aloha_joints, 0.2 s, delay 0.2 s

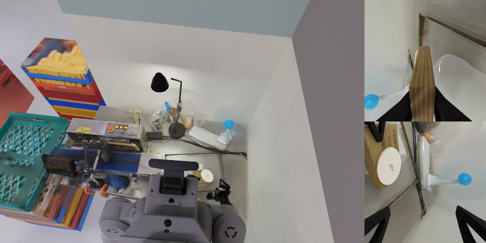R joints 51 -2 -12 127 68 18 11, 300 -270 202, 92 18 -34, 38 -20 91, 89. L joints -10 16 -36 -97 -91 -33 10, 361 -136 90, 29 -87 -39, -12 38 -92, 25. Camera -139 -41 1556, 57 3 -82, 6 -100 1
[-0.176, 0.279, -0.625, -1.685, -1.583, -0.570, 0.175, 0.28, 0.897, -0.030, -0.215, 2.222, 1.189, 0.310, 0.191, 0.99]

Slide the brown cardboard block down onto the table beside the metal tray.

[-0.159, 0.221, -0.630, -1.753, -1.539, -0.571, 0.470, 0.00, 0.897, -0.030, -0.215, 2.222, 1.189, 0.310, 0.191, 0.99]
